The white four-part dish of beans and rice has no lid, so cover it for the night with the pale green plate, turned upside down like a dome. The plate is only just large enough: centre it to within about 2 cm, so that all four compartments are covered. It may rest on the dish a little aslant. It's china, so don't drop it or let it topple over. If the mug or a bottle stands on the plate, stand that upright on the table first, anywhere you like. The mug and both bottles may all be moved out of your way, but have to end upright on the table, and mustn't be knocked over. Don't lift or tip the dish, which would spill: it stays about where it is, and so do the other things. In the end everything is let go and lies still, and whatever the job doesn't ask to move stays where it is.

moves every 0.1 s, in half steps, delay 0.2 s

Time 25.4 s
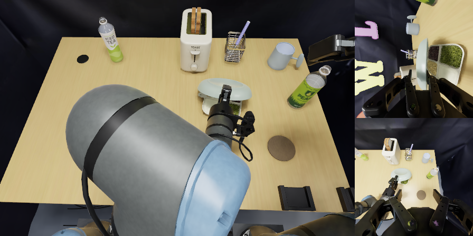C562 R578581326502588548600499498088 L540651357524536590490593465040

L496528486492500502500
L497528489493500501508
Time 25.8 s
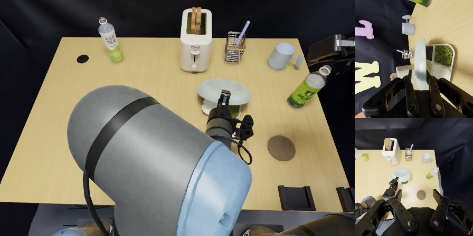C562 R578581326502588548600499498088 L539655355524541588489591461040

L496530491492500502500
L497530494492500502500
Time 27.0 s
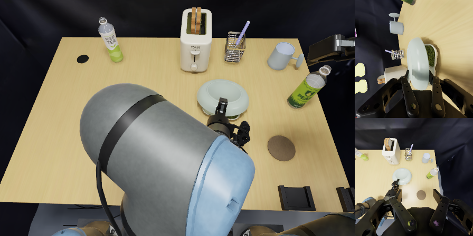C562 R578581326502588548600499498088 L539668351522552583486586450054

L497510496
L498508495
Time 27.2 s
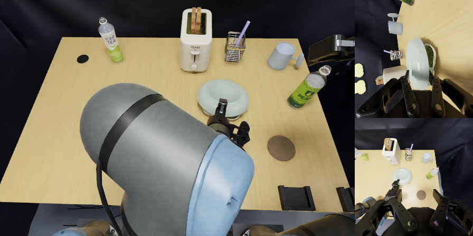C562 R578581326502588548600499498088 L539670351522552582486585449054

L498510495
L497508494
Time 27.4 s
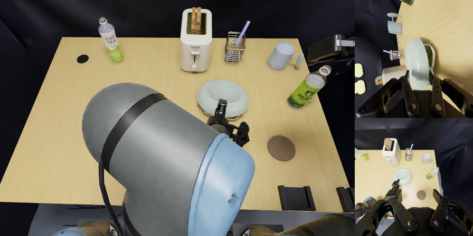C562 R578581326502588548600499498088 L539670351522552582486585449054

L497508494
L498508495499498502506
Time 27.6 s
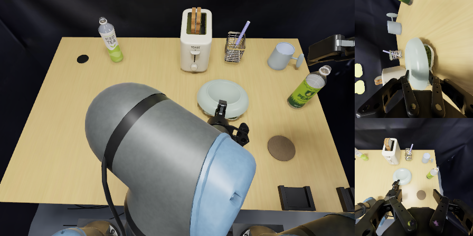C562 R578581326502588548600499498088 L538671351522552582486585449054

L497508496499498502506
L499506497497500501506
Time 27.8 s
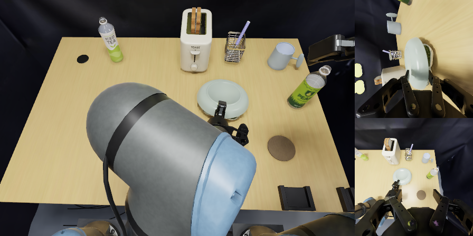C562 R578581326502588548600499498088 L538671350522552582486585449054

L499506497
L499506497
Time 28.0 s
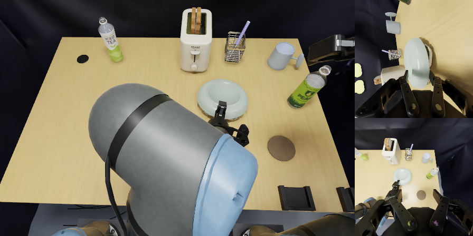C562 R578581326502588548600499498088 L538672350522553582486585449060

L498504499
L498504499
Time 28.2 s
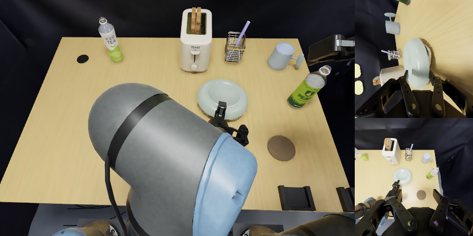C562 R578581326502588548600499498088 L538672350522553582486585449060

L498506499
L497506496
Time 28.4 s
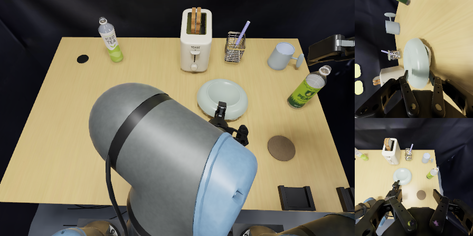C562 R578581326502588548600499498088 L538673349522553582486585449060

L497506496
L497506496
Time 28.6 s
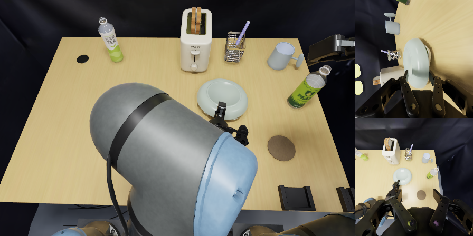C562 R578581326502588548600499498088 L538673349522553582486585449060

L499506497
L499508497
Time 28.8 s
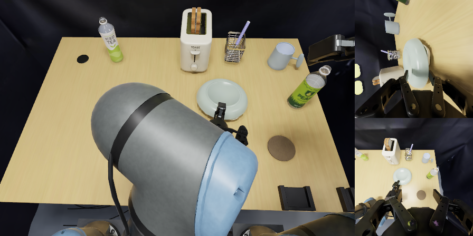C562 R578581326502588548600499498088 L538673349522553582486585449060

L499506497
hold
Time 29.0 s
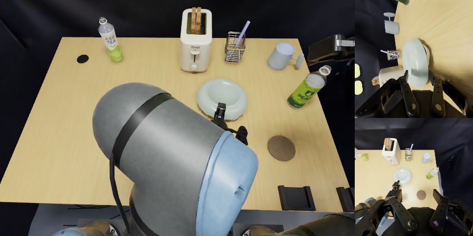C562 R578581326502588548600499498088 L538674349522553582486585449060

hold
hold
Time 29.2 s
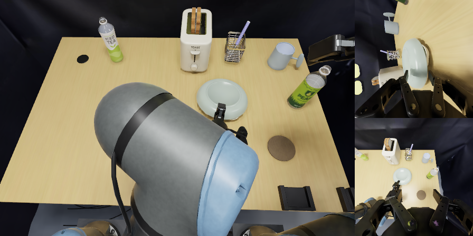C562 R578581326502588548600499498088 L538674349522553582486585449060

hold
L495490484
L490478467
L484448441
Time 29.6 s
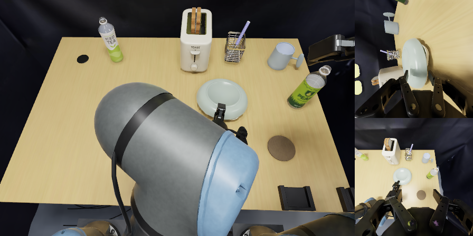C562 R578581326502588548600499498088 L538674348522554582486584448060

L481428426
L480404423
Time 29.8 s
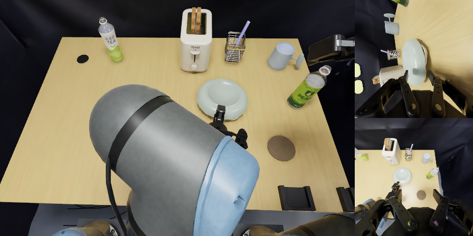C562 R578581326502588548600499498088 L537672345522554582486584448060

L482396429
L486404449
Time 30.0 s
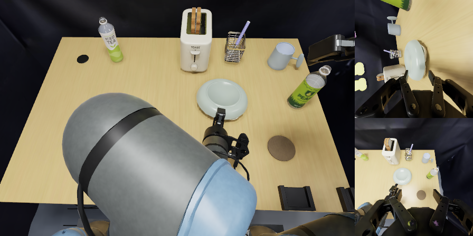C562 R578581326502588548600499498088 L534663336522554581486584448060

L490420460
L495456484
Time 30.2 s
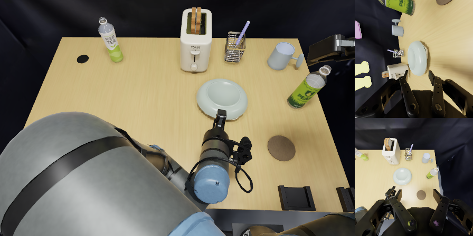C562 R578581326502588548600499498088 L533654331522554582486584448060

L498478492
hold
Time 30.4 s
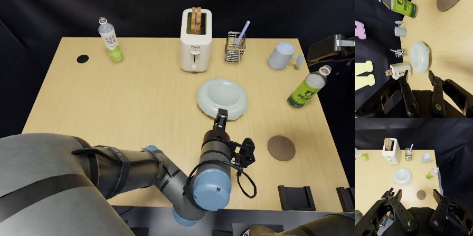C562 R578581326502588548600499498088 L532648328522553582486585448060

hold
hold
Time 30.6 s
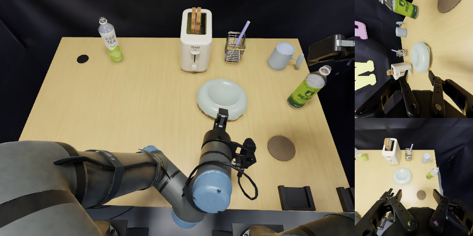C562 R578581326502588548600499498088 L532648328522553582486585448060

hold
hold
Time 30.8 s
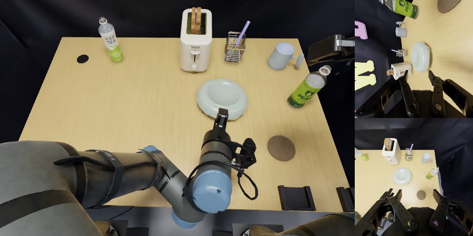C562 R578581326502588548600499498088 L532648328522553582486584448060

hold
hold
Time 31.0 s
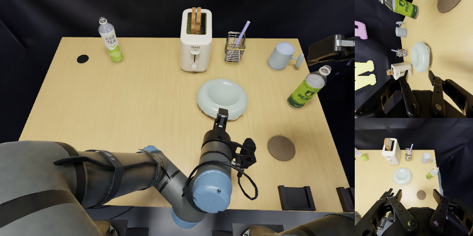C562 R578581326502588548600499498088 L532648328522554582486584448060

hold
hold
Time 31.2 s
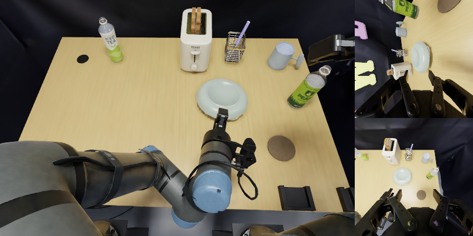C562 R578581326502588548600499498088 L532648329522553582486584448060

hold
hold
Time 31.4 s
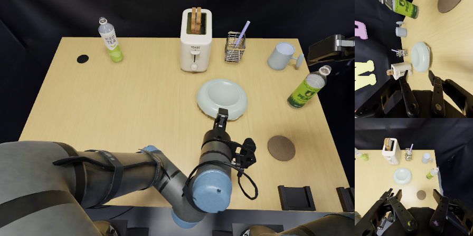C562 R578581326502588548600499498088 L532648329522553582486584448060

hold
hold
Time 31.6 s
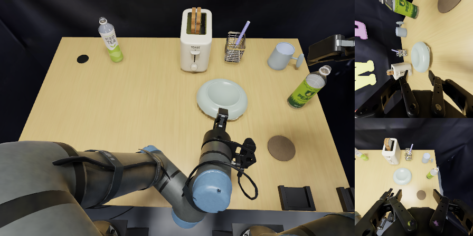C562 R578581326502588548600499498088 L532648329522553582486584448060

done
